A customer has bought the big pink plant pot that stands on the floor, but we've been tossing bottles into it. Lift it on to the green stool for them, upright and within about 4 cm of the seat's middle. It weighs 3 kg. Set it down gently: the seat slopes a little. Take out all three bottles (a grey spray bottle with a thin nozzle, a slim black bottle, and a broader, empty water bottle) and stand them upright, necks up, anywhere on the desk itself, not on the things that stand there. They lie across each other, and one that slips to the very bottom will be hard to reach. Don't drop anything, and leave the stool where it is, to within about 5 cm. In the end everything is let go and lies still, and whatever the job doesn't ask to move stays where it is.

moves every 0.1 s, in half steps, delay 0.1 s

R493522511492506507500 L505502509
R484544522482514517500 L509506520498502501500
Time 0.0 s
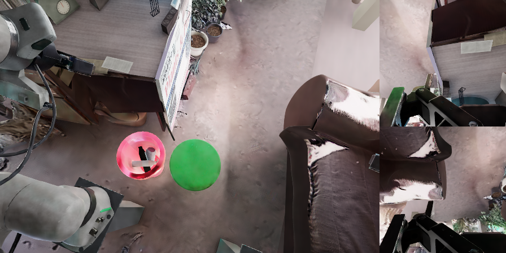C569 R614616270517587545406500535088e548573135 L431619335516588545406499534088e394573191

R467586545474520524500 L517514538494504502500
R451620567469522527500 L525522555491506503500
R433646582469520527500 L530534564487510505500
R423660590473520526500 L532544569485514505500
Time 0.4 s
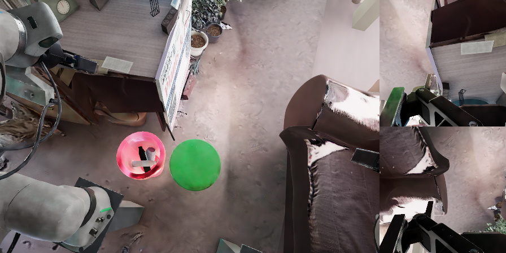C569 R608630274511594533410496544088e551565144 L433622340515590542406499535088e395568196

R412666587478518522500 L529558566483516506500
R403666580482516521500 L523568560483516506500
R393660571485514518500 L516578552482516504500
R386656562487514517500 L511584545482516504500
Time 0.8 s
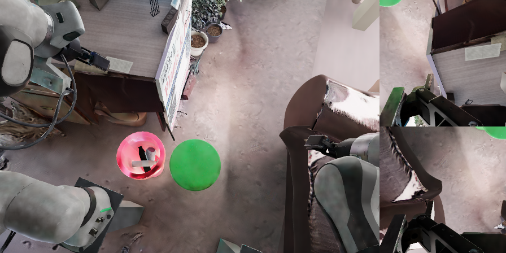C569 R594654285504597522414492551088e557554163 L436633347513593533409499540088e398558210

R380652556486512515500 L506592536482516504500
R374650552488512515500 L505598532482516504500
R368650547488512515500 L500606525482516504500
R364650542490512514500 L497612522484516503500
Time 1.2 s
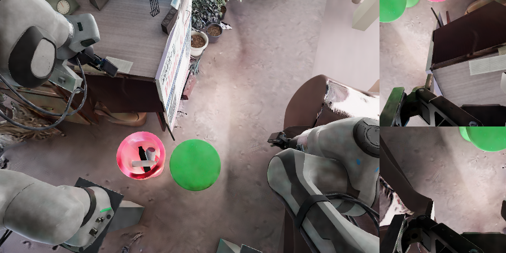C569 R577676292500599516417491555088e562549184 L435648351512596524411500546088e401552225

R359648538489512512500 L495622516484516503500
R354644537489512512500 L493628511484516503500
R352642536489510512500 L491638503484516503500
R349642535489508512500 L489642499484514503500
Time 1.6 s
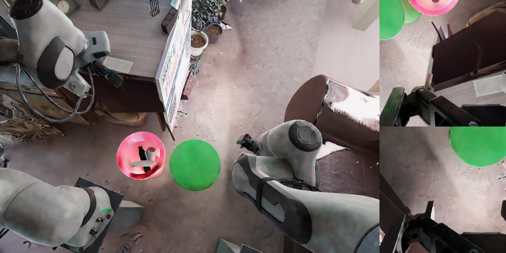C569 R556696294496599512420490560088e565550207 L433667352510598515415501552088e405549240

R348642531491508511500 L486648496484514503500
R345642528491508511500 L483650493484514503500
R345640523491508510500 L478654491484514503500
R346640519492508507500 L475658488485512505500
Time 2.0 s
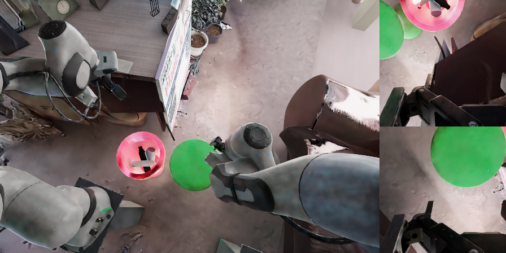C569 R533715296491599507423488563088e562559231 L430689350509599505418504557088e412549259

R346636519494506506500 L470662487486512507500
R343634518496506506500 L468664488486514507500
R342632514496506506500 L467666490486514507500
R343630511495508504500 L467670490486514507500
